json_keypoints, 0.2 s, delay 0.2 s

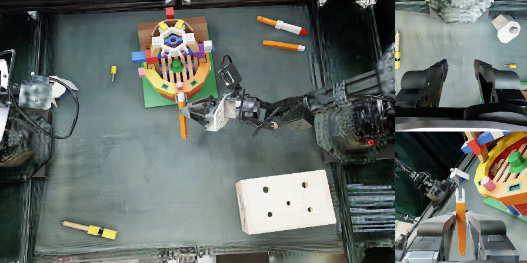R 45 -10 137, 24 92 -31, 58 -39 -71, 12. L 4 326 273, 1 0 -100, 100 1 1, 36. Camera -191 -26 901, 23 -2 -97, -5 -100 0
{"right": {"points": [16.1, -120.8, 174.7, 35.9, -4.2, 148.8, 54.3, -16.7, 126.0]}, "left": {"points": [3.4, 326.4, 393.3, 32.5, 326.8, 273.5, -24.0, 326.2, 273.1]}}

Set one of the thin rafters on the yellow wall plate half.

{"right": {"points": [34.8, -79.2, 175.9, 73.9, 34.6, 172.2, 88.7, 27.4, 160.8]}, "left": {"points": [3.5, 326.3, 393.3, 33.1, 326.8, 273.4, -24.7, 326.0, 273.1]}}
